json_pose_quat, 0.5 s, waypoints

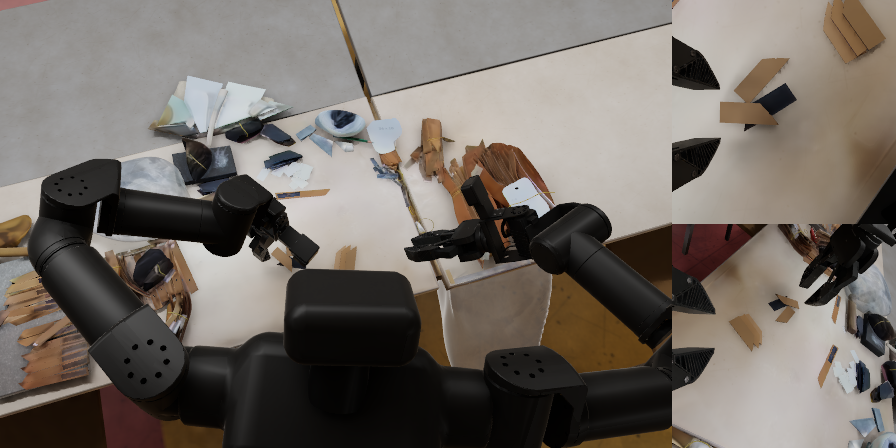R 345 -141 122, 0 76 -66, 76 -42 -49, 33. L 337 168 46, -1 -1 -100, -84 55 0, 47. Camera -45 8 1295, 34 2 -94, 10 -99 2
{"right": {"position": [0.345, -0.141, 0.122], "rotation": [0.378, -0.826, -0.382, -0.173], "gripper": 0.033}, "left": {"position": [0.337, 0.168, 0.046], "rotation": [0.004, 0.477, -0.879, 0.002], "gripper": 0.047}}

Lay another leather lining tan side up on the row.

{"right": {"rotation": [0.377, -0.825, -0.382, -0.174], "gripper": 0.034}, "left": {"position": [0.338, 0.169, 0.047], "rotation": [0.000, 0.475, -0.880, 0.000], "gripper": 0.048}}
